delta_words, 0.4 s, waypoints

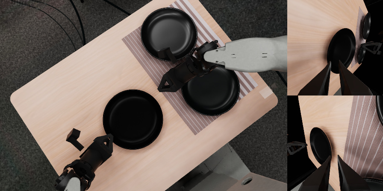R 76 858 169, -60 74 -30, 57 66 50, 19. L -104 854 -7, 37 74 57, 57 -66 49, 21. Camera 917, 1 99 16, 100 -1 0

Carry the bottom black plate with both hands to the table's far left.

R left 13 down 10 near 22 ccw 1 tipright 1 open 1 L left 19 down 11 near 12 tipnear 1 ccw 1 open 1
